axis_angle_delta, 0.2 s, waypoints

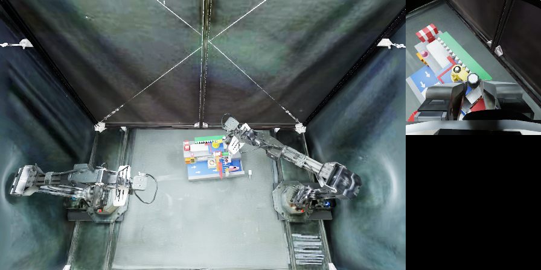R 253 -112 227, 36 53 -77, 82 -58 -1, 16. L 3 283 253, 0 -30 -95, 100 -1 0, 0. Camera -204 28 1219, 43 -3 -90, -1 -100 3

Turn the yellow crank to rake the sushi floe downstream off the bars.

right position: -2.6 1.1 -0.1; rotation: 0.12 0.40 0.91 1.0; gripper: 0.9
left position: 0.0 0.0 0.0
